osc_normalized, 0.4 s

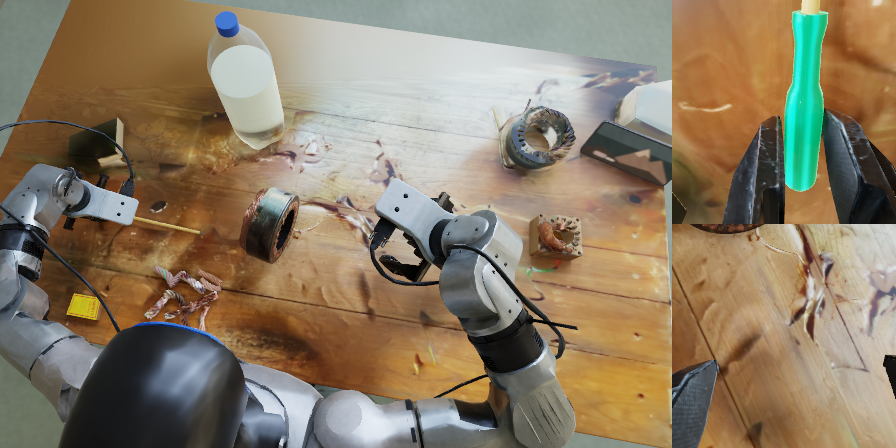R 266 -172 217, 25 43 -87, 91 -42 6, 81. L 280 361 22, 9 5 -99, -99 7 -9, 16. Camera 85 -111 797, 30 5 -95, 16 -99 0

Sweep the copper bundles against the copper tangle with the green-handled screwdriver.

[0.000, 0.000, 0.000, 0.000, 0.000, 0.000, -0.99, 0.007, -0.004, -0.028, 0.002, 0.008, 0.001, 1.00]
